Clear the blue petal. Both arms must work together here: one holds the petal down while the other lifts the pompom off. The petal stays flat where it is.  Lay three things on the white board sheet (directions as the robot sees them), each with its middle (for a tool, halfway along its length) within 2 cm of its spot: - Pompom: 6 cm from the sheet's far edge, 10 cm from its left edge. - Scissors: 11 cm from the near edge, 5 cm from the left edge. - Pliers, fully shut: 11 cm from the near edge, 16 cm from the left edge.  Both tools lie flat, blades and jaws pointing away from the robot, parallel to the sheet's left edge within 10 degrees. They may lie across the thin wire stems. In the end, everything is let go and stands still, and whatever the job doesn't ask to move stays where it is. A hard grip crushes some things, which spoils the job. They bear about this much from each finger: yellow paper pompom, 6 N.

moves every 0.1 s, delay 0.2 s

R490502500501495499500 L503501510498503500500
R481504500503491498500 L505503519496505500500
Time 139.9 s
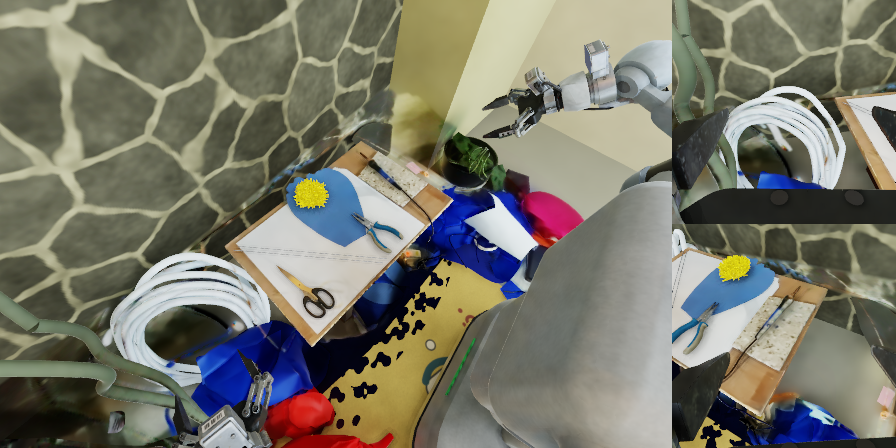C559 R586637404420558517522502597102e699605320 L446637267440529575579502562102e562645165

R475506500504488498500e499478534 L507503529495508499500e464483480
R475507500504488498500e498474537 L510503535494510499500e454477476
R478510500503489497500 L510507534493510499500
R478509500503489497500 L509507534493509499500
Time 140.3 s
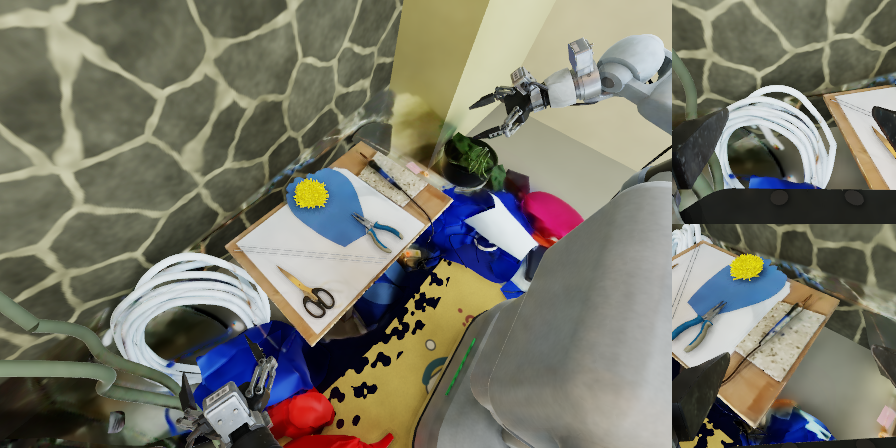C559 R577638404420559508507496600102e698601330 L449638277448534578584506553102e551642161

R477508500503488497500 L509505536494510499500e446475489
R476508500503488498500 L510504537494511500500e441466488
R487506501501493499500 L505506520495506500500
R487506500502493498500e491489522 L505505521496506499500
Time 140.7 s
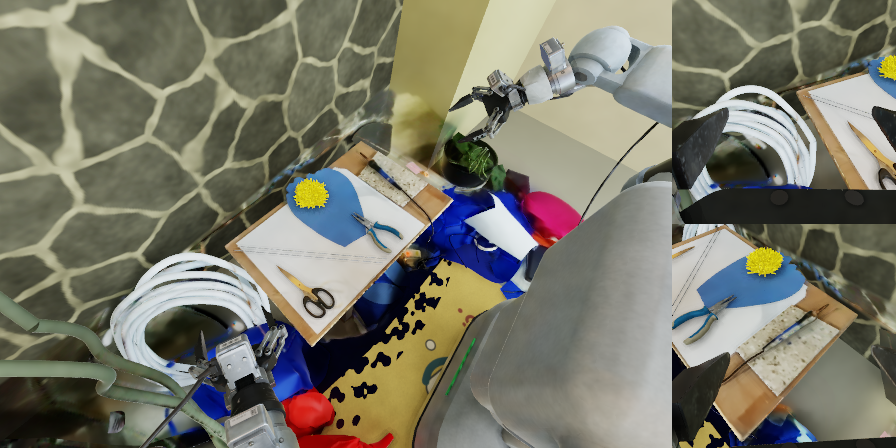C559 R567641404421561498490491599102e694596344 L453640292460542581591509540102e532633157

R481506501503491498500e487488529 L507505529494508499500e448465501
R475507501504488497500 L508504535493510500500e435451503
R487505502502493498500 L505505520495506500500
R487505500502493498500 L504505520495505500500
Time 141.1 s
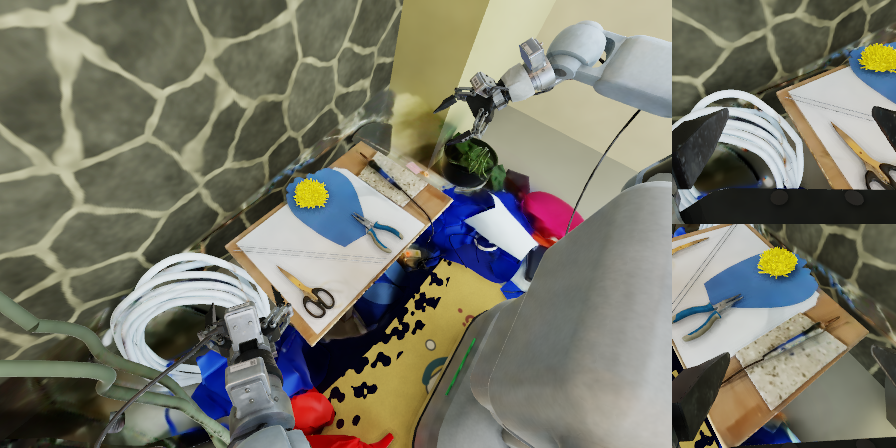C559 R559643404423564490477487596102e690593354 L456641303469548582595510530102e514622158

R482507500503491498500 L507505529494508499500e457477519
R475508500503488498500 L507503536494510500500e456493530
R487506501501493498500 L501503520496505501500
R487506502502494498500 L505501523497506499500
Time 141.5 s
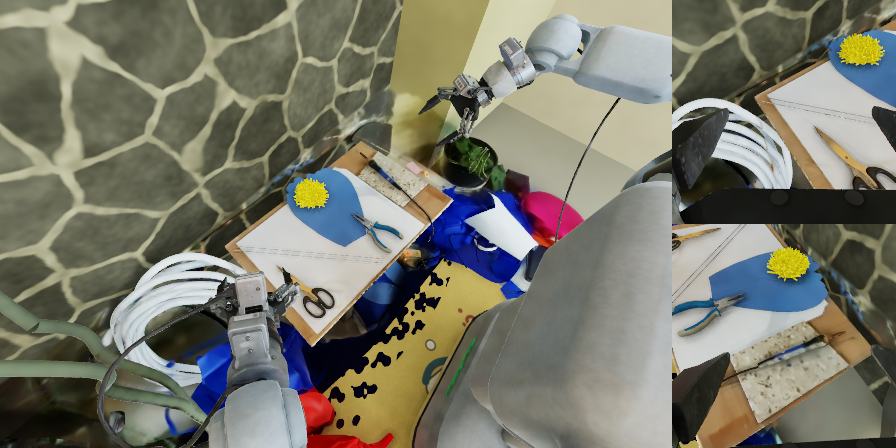C559 R551644404426565483464484592102e683590365 L459643313478555580598512519102e498614164

R482507501503491498500 L507504529494508499500e463479528
R476508499504488497500 L507503537493510500500e456469535
R487506502502493498500 L501502521495506501500
R487506502502493498500 L502504521496506500500
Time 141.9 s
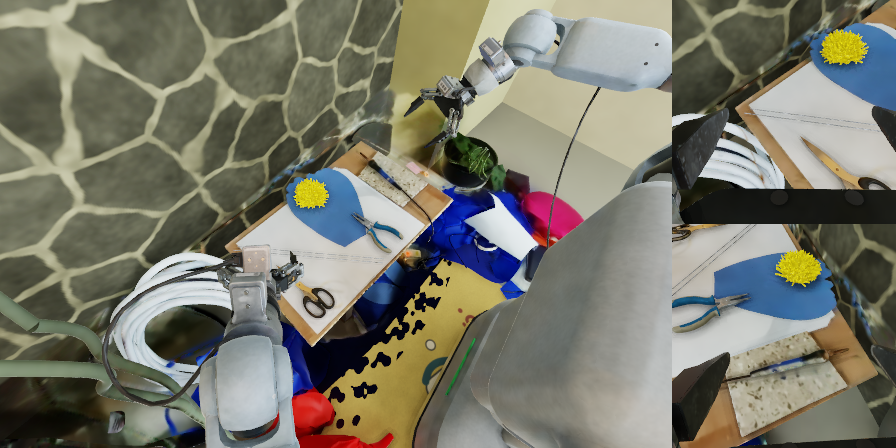C559 R543646404431569476452481585102e674587375 L463644325488561578599512507102e485609176

R483509501503491498500 L507507528494508499500
R477509500504488497500 L508507536493510499500e467468543
R489508501502493498500 L501503521495506501500
R488507502502494498500 L500506519495506501500
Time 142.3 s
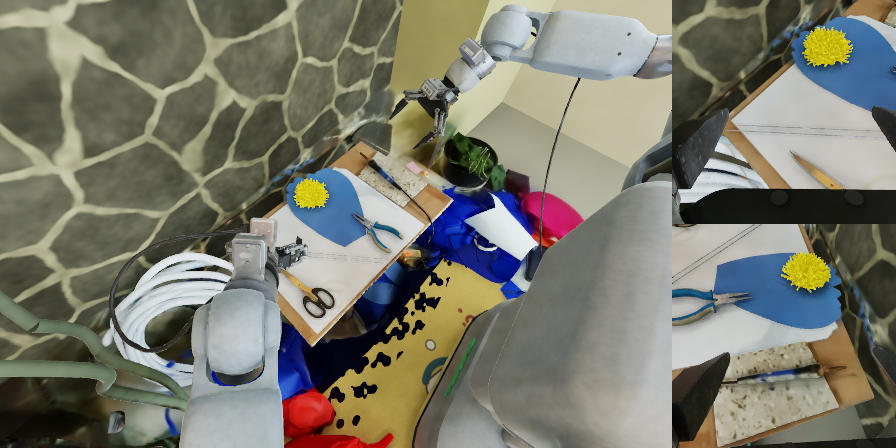C559 R537648403436571471441479578102e666585382 L466646335497566575599510495102e476602187

R484511502502491497500 L505510526494508499500
R479511500503488498500 L507510534493510499500
R481513503504489498500 L503511533493508500500e484479547
R482513503504489497500 L502512533494507501500e487481547
